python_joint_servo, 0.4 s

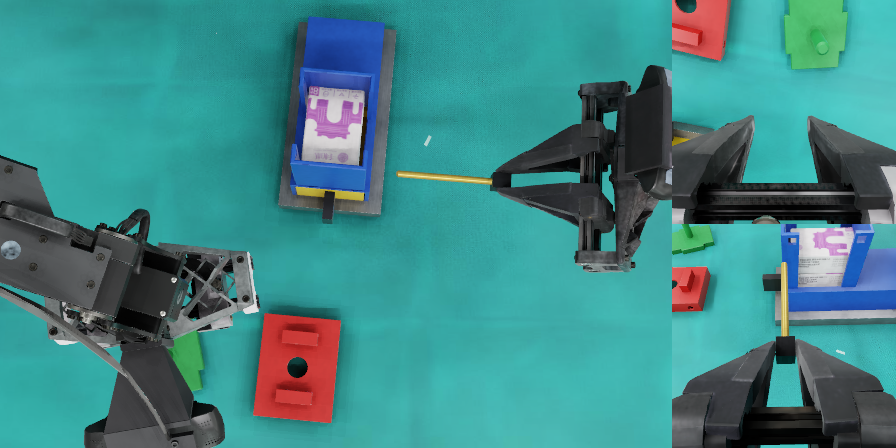R joints 2 -22 71 18 -24 -12, 11 -150 128, 8 88 -46, 100 -10 -1, 13. L joints -17 3 20 0 68 64, -97 138 130, 1 2 -100, -16 99 1, 37. Camera -160 -6 800, 19 1 -98, 0 -100 -1
right.servo_j([0.043, -0.382, 1.238, 0.315, -0.418, -0.201])
right.gripper.move(0.013)
left.servo_j([-0.291, 0.044, 0.349, -0.001, 1.193, 1.121])
left.gripper.move(0.037)

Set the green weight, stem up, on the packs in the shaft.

right.servo_j([-0.014, -0.450, 1.243, 0.219, -0.341, -0.158])
right.gripper.move(0.000)
left.servo_j([-0.425, 0.062, 0.502, -0.007, 1.010, 0.950])
left.gripper.move(0.036)
